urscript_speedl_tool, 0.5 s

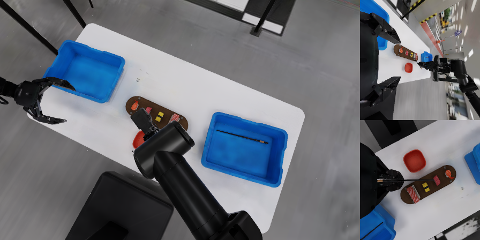R -64 732 96, -1 98 21, 80 -12 59, 5. L -371 603 197, 89 44 -15, -22 11 -97, 104. Camera 820, -1 97 24, 100 1 0

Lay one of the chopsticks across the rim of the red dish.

speedl(in_tool([0.061, -0.082, 0.033, 0.08, -0.01, -0.66]), a=5) # right
rq_move(255) # right
speedl(in_tool([0.000, 0.000, 0.000, 0.00, 0.00, 0.00]), a=5) # left
rq_move(0) # left
